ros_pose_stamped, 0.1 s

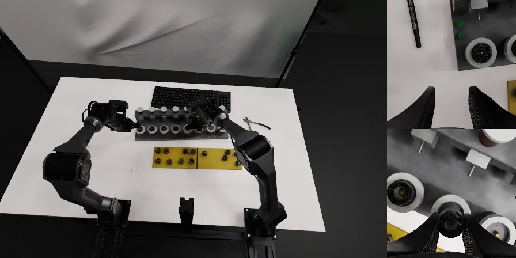R 403 -36 96, 23 12 -97, 47 -88 0, 24. L 339 301 139, 25 -1 -97, -4 -100 0, 33. Camera -131 -20 983, 50 1 -86, 6 -100 2
right_pose: {position: {x: 0.4033, y: -0.0362, z: 0.0958}, orientation: {x: -0.961, y: -0.242, z: -0.127, w: 0.030}}
right_gripper: {position: 0.0242}
left_pose: {position: {x: 0.3390, y: 0.3008, z: 0.1391}, orientation: {x: 0.992, y: -0.018, z: 0.127, w: 0.004}}
left_gripper: {position: 0.0334}

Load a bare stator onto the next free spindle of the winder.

right_pose: {position: {x: 0.4063, y: -0.0353, z: 0.0931}, orientation: {x: -0.961, y: -0.244, z: -0.129, w: 0.031}}
right_gripper: {position: 0.0123}
left_pose: {position: {x: 0.3391, y: 0.3005, z: 0.1392}, orientation: {x: 0.992, y: -0.018, z: 0.127, w: 0.005}}
left_gripper: {position: 0.0330}
